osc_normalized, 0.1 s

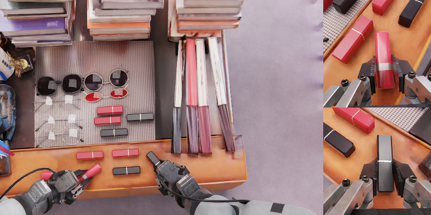R 264 40 18, 49 42 -76, 66 -75 1, 22. L 229 236 14, 41 -49 -77, -76 -64 1, 20. Camera 109 26 1384, 23 1 -97, 2 -100 0

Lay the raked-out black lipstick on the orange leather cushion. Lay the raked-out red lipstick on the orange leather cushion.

[0.005, 0.005, 0.004, 0.002, 0.001, 0.008, 0.25, -0.002, -0.002, 0.000, -0.001, 0.002, -0.012, 0.25]
